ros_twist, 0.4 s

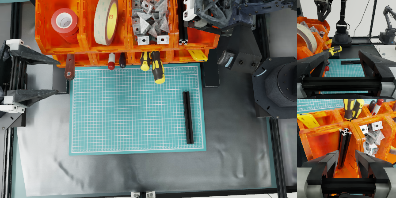R 92 -137 317, 17 47 -87, 1 88 47, 29. L -11 178 312, -4 -100 1, -100 4 2, 56. Camera -158 -29 810, 18 0 -98, -4 -100 -1

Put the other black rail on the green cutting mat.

right_twist: {linear: {x: 0.011, y: 0.031, z: -0.071}, angular: {x: 0.00, y: 0.00, z: 0.00}}
right_gripper: {position: 0.030}
left_twist: {linear: {x: 0.000, y: 0.000, z: 0.000}, angular: {x: 0.00, y: 0.00, z: 0.00}}
left_gripper: {position: 0.056}
